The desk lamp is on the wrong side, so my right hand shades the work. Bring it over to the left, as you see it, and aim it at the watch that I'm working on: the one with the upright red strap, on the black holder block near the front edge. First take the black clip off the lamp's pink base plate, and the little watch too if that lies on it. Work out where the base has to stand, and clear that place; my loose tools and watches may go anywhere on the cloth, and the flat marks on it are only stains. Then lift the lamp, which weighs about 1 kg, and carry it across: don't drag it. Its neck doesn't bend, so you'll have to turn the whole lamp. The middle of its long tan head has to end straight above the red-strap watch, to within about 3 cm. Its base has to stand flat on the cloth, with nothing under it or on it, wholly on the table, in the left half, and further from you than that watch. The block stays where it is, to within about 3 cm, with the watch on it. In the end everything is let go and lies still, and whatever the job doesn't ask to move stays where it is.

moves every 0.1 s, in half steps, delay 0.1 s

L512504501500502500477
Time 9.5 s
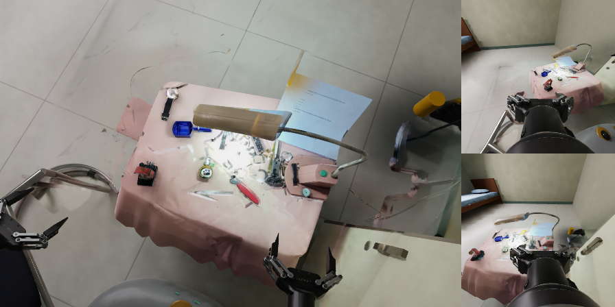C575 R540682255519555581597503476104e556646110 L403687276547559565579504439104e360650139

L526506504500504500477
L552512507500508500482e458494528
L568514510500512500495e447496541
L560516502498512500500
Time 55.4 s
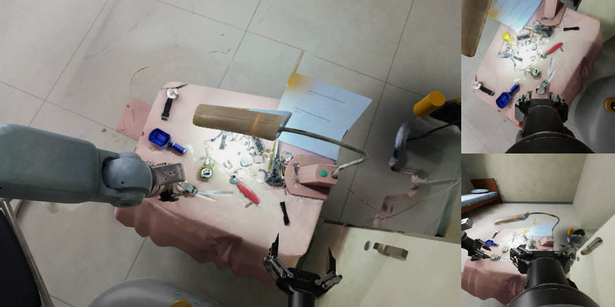C575 R540682255519555581597503476104e556646110 L467727293518597519517516403051e394585281

L534470498502508494500e534460496
L540464498502510494500
L540462498502508494500
L544460499502510492500
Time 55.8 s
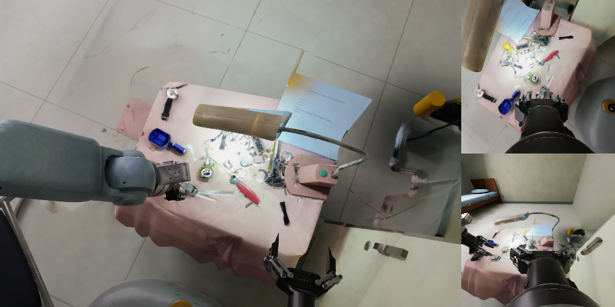C575 R540682255519555581597503476104e556646110 L474720293523595519512516402051e398580280

L550458497502510492500e522466493
L548460499502510492500e527464492
L546460497504510492500
L542462499504510494500
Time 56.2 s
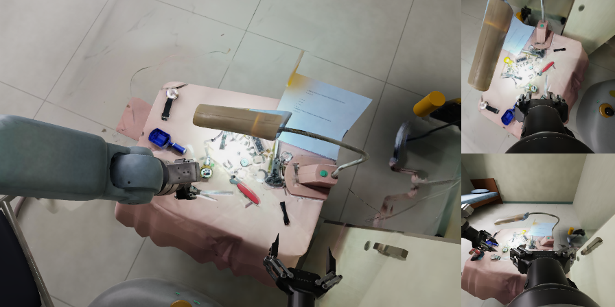C575 R540682255519555581597503476104e556646110 L483712292530594519507517402051e401574279

L546460495502510492500
L550456499502510492500
L546458501502510492500e517474491
L548458499502510492500e519474491
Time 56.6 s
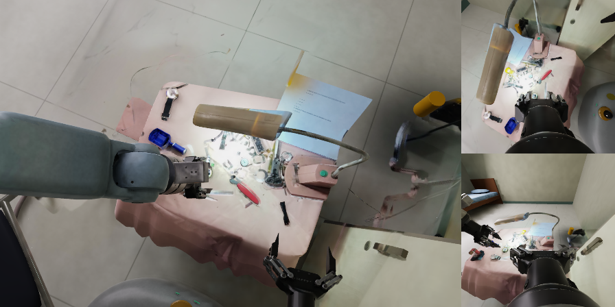C575 R540682255519555581597503476104e556646110 L492705291536592517500518402051e403570278

L546460503504508492500
L546460503504508492500
L550458501502510492500
L550458503502510492500
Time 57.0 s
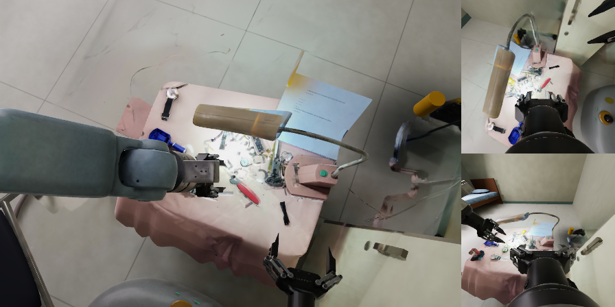C575 R540682255519555581597503476104e556646110 L500697291541590517495520402051e405567277

L550458505504510492500
L550460505504510492500
L550460505502510492500
L550460507502508492500
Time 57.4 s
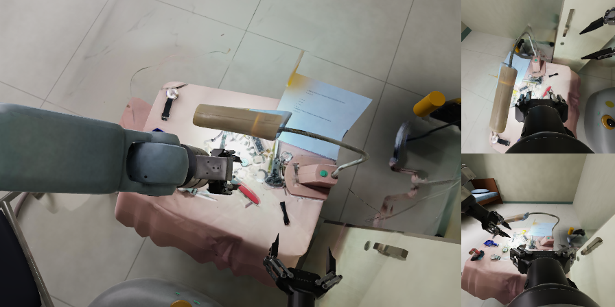C575 R540682255519555581597503476104e556646110 L509690291547587515489522403051e407564276

L550460509505508490500
L552460507505510490500e502506502
L550462507502510492500e502508504
L552464509500508492500
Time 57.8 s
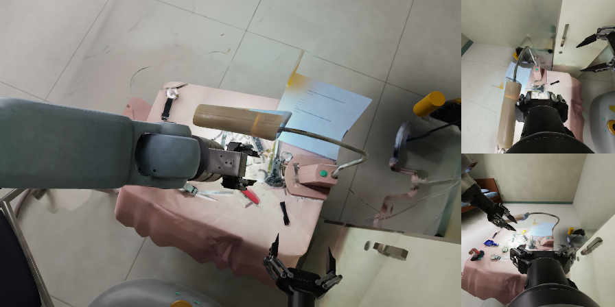C575 R540682255519555581597503476104e556646110 L519681292553584514484526405051e409564275

L549466511502508492500
L551468511502508492500
L551468511502510492500
L553470515502510492500e510524509
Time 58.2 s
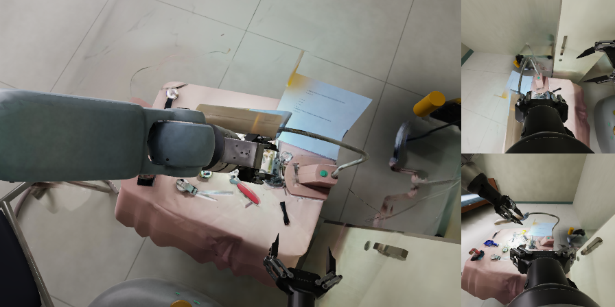C575 R540682255519555581597503476104e556646110 L529675294558581511480528406051e411565275

L553474517502508492500e507532510
L555478517500506492500
L555478519502508492500
L557482521502510492500
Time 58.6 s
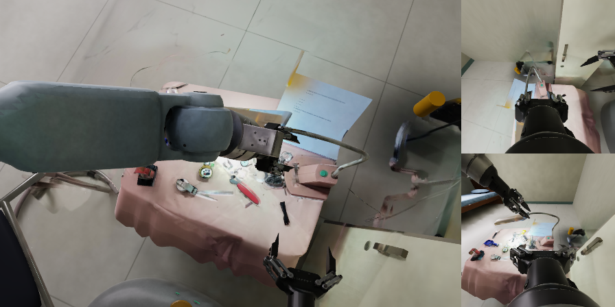C575 R540682255519555581597503476104e556646110 L539670297563577509475530408051e415569277

L555490525502508492500e521544511
L550498527502506492500e517554513
L545504519500506492500
L535506516500504494500
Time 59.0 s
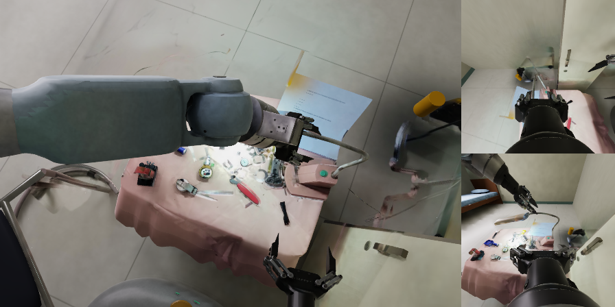C575 R540682255519555581597503476104e556646110 L548669301567574506471534410051e419575278

L527508512500504496500
L521510511e508536506
L517510511502502498500e504538506
L516506505
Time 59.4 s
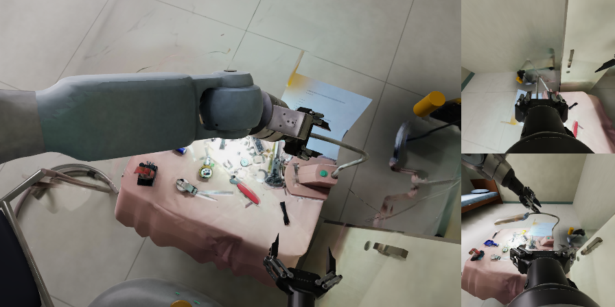C575 R540682255519555581597503476104e556646110 L553671303569573505470535411051e422580278

L512506505500502498500
L512504503
L510506503500502498500e502526504
L510508505e500530504
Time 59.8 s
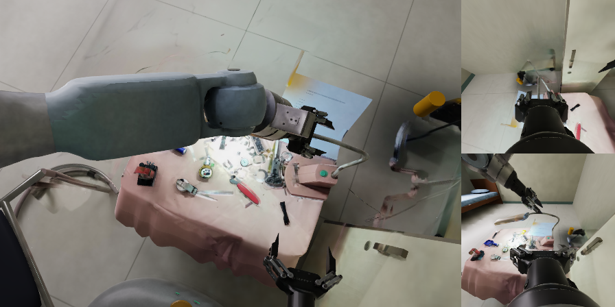C575 R540682255519555581597503476104e556646110 L555671304569572505468537412051e423583279

L510508505498500498500
L506506502
L504502500
hold
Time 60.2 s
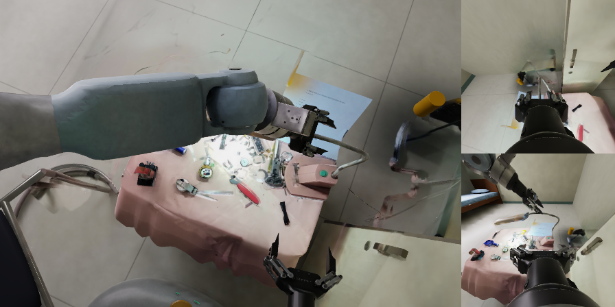C575 R540682255519555581597503476104e556646110 L556672305570571505469536412051e424587279

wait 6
L504506500500500500491
L508510500500500500491
L514522501500500500493
L520532503e518542499
